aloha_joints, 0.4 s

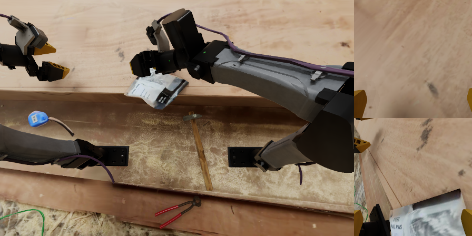R joints 45 108 75 -4 -31 34, 304 110 202, 13 85 -52, 50 -50 -70, 93. L joints 35 103 84 -69 40 86, 338 418 192, 38 -51 -77, -79 -62 2, 93. Camera 59 -3 616, 17 1 -98, 1 -100 -1
[0.610, 1.806, 1.466, -1.199, 0.690, 1.493, 1.00, 0.777, 1.885, 1.316, -0.078, -0.538, 0.596, 1.00]

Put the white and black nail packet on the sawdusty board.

[0.610, 1.806, 1.466, -1.202, 0.691, 1.494, 1.00, 0.723, 1.877, 1.470, -0.259, -0.584, 0.553, 1.00]
